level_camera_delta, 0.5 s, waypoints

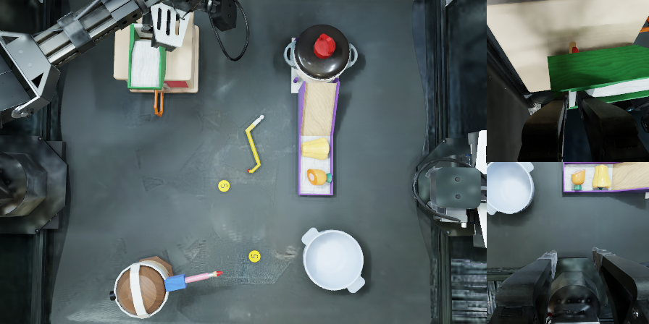R 297 601 -4, -34 94 0, 0 1 100, 36. L -171 692 291, -50 86 -7, -2 -10 -99, 7. Camera 854, 1 100 6, 100 -1 0

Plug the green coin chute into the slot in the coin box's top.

R500500500500500500499 L502513501500500499493
